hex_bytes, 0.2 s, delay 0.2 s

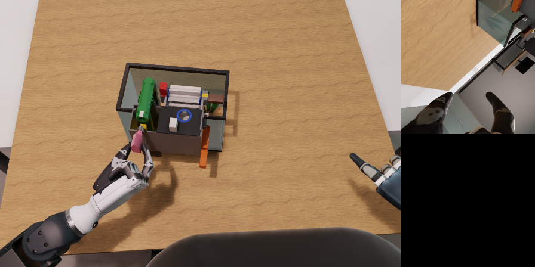R 285 612 255, -29 54 79, -75 -64 17, 43, tips 11 89 175, 12 147 182, -3 97 122, -22 100 124, -41 101 123. L -120 642 304, 14 -16 98, 99 -2 -14, 15, tips -10 100 174, -10 136 185, 4 98 123, 23 100 124, 41 103 123. Camera 886, 0 89 45, 100 0 0

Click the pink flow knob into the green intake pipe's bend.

8057FA7FF8088078047F48008008008008008008008008008008008008008008007FD7F9800800800800FFF800800800800800800800800800800800800800800800
